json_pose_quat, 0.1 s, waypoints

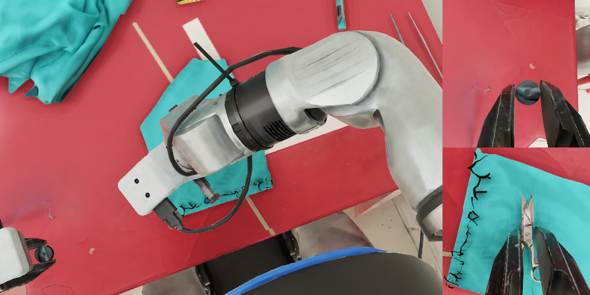R 211 22 11, -5 7 -100, 95 31 -2, 10. L 170 217 68, 2 -66 -75, -100 -4 1, 17. Camera 103 26 749, 16 -6 -99, -35 -94 0
{"right": {"position": [0.211, 0.022, 0.011], "rotation": [0.040, -0.587, -0.809, -0.014], "gripper": 0.010}, "left": {"position": [0.170, 0.217, 0.068], "rotation": [0.249, 0.674, -0.647, 0.253], "gripper": 0.017}}

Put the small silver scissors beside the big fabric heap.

{"right": {"rotation": [0.040, -0.585, -0.810, -0.009], "gripper": 0.000}, "left": {"position": [0.170, 0.216, 0.068], "rotation": [0.251, 0.673, -0.648, 0.254], "gripper": 0.003}}
